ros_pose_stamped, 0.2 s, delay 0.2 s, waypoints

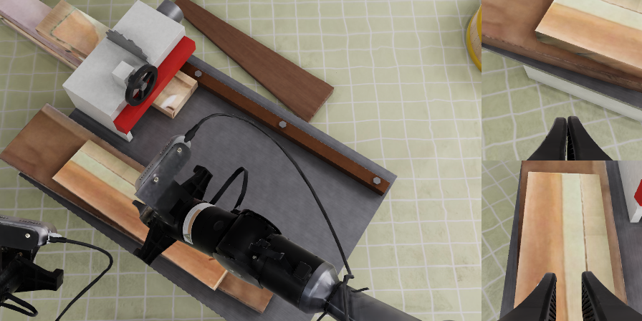R 307 146 196, 42 65 -63, 84 -54 0, 14. L 248 295 200, 64 -14 -76, -21 -98 0, 0. Camera 88 11 934, 36 0 -93, 0 -100 0
right_pose: {position: {x: 0.3072, y: 0.1460, z: 0.1956}, orientation: {x: -0.794, y: -0.432, z: -0.376, w: 0.203}}
right_gripper: {position: 0.0138}
left_pose: {position: {x: 0.2483, y: 0.2949, z: 0.2000}, orientation: {x: 0.932, y: -0.099, z: 0.347, w: 0.039}}
left_gripper: {position: 0.0000}

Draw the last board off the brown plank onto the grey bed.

right_pose: {position: {x: 0.3096, y: 0.1486, z: 0.1798}, orientation: {x: -0.807, y: -0.439, z: -0.347, w: 0.188}}
right_gripper: {position: 0.0710}
left_pose: {position: {x: 0.2483, y: 0.2949, z: 0.2000}, orientation: {x: 0.933, y: -0.102, z: 0.344, w: 0.040}}
